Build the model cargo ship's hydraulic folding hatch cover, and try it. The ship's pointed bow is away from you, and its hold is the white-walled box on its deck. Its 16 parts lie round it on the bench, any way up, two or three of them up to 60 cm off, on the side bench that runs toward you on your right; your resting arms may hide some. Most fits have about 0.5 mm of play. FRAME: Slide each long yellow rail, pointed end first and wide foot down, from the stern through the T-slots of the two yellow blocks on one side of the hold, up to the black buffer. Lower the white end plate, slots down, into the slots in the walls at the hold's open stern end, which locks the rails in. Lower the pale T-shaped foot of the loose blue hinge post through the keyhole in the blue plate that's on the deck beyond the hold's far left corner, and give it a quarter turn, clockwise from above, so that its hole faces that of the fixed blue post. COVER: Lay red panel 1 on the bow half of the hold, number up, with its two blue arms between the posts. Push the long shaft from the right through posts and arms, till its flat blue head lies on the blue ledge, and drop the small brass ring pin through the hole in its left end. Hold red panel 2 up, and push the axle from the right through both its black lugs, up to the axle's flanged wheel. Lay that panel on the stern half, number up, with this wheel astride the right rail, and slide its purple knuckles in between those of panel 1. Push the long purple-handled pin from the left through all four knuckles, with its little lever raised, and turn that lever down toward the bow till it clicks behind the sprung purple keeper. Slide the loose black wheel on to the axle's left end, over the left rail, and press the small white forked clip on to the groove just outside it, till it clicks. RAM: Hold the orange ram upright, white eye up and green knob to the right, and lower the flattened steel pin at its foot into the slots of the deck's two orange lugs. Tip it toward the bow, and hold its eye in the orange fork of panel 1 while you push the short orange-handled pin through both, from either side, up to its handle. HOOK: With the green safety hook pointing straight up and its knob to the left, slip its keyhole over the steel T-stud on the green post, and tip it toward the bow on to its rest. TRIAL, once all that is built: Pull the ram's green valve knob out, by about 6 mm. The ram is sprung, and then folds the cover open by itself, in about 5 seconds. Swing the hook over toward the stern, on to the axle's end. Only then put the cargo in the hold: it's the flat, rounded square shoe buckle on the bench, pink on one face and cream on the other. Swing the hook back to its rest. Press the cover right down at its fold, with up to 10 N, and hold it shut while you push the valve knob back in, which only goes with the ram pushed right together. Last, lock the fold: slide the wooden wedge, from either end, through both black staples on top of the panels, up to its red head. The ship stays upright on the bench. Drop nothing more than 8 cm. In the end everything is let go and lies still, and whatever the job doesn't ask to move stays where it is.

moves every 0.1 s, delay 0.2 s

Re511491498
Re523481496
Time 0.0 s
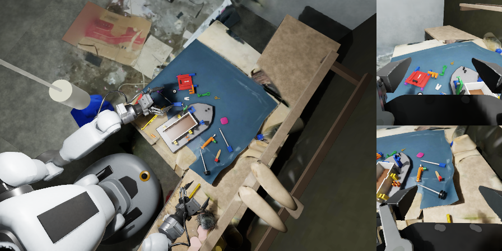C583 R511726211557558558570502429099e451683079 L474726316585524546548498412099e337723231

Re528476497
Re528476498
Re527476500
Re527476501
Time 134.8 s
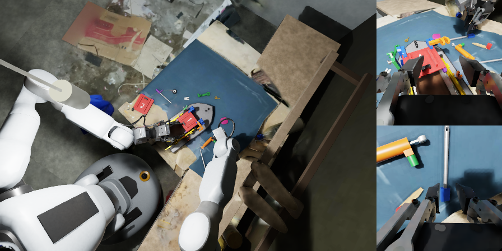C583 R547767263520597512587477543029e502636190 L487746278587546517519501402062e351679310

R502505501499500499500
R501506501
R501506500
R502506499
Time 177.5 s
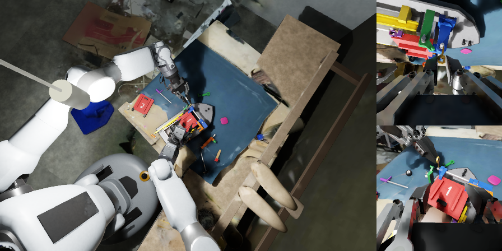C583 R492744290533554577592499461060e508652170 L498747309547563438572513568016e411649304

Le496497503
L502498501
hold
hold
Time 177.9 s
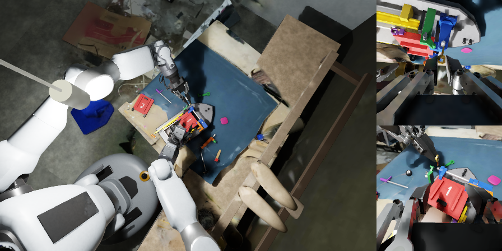C583 R492744290533554577592499461060e508652170 L498747309546563438573513567016e411648305

hold
L501500499
L502501497501500501490
L501500496
L503499496501501502490
L502499497
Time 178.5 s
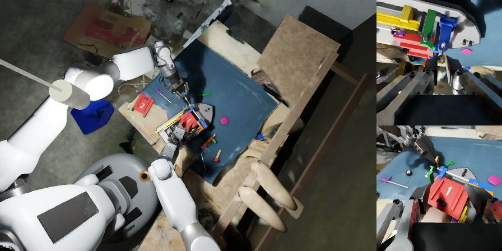C583 R492744290533554577592499461060e508652170 L498747308546564439572513568016e411648305

L501498498
hold
hold
hold
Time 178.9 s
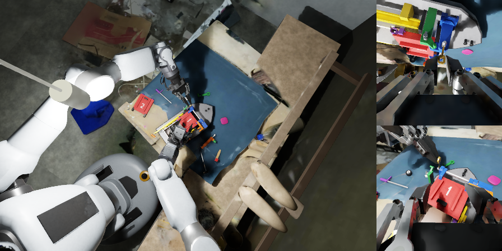C583 R492744290533554577592499461060e508652170 L498747307545565439572514568016e412647304

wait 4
L501501500
L501503500
L500504499
L500504498
L501504498
L500505497500502500490
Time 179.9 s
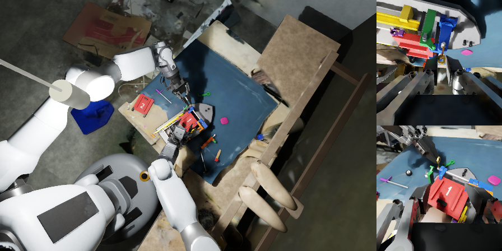C583 R492744290533554577592499461060e508652170 L498748308545565439572514568016e412648304

L500507497500504500490
L500500500500500500490
L500500500500500500490
L498499498
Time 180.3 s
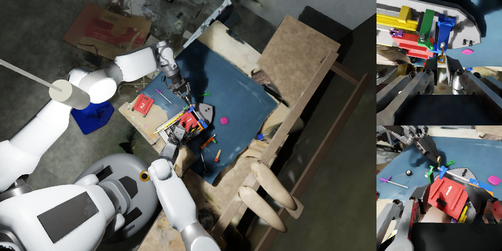C583 R492744290533554577592499461060e508652170 L499748308544565439574512566016e412650304

hold
L501501498
L502501498
L501499497
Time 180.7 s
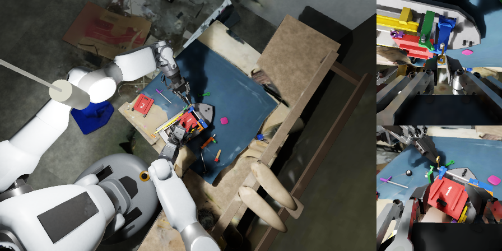C583 R492744290533554577592499461060e508652170 L498748309544565438574513566016e412650304

L501497495499500501490
L501497495
L501500495
L501501496
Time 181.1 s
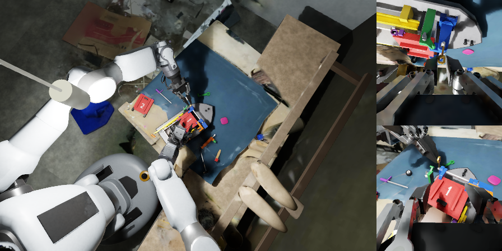C583 R492744290533554577592499461060e508652170 L498747308543565438574514566016e412649304

L501501498
hold
hold
L501500498
